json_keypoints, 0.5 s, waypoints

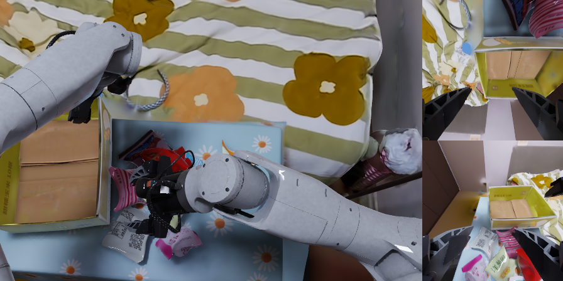R 286 155 252, -4 77 -64, 100 4 -1, 78. L 513 326 221, -1 51 -86, -99 -10 -6, 78. Camera 144 -7 1037, 34 2 -94, 7 -100 0
{"right": {"points": [291.0, 62.6, 328.5, 236.9, 152.6, 252.4, 334.9, 156.9, 251.1]}, "left": {"points": [513.4, 264.4, 323.9, 464.0, 321.0, 218.3, 561.3, 331.2, 223.7]}}

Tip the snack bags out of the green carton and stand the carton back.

{"right": {"points": [329.9, -95.1, 328.5, 277.2, -4.4, 252.1, 375.8, -1.4, 251.5]}, "left": {"points": [513.3, 265.2, 325.8, 463.6, 322.3, 220.4, 561.6, 332.8, 226.2]}}
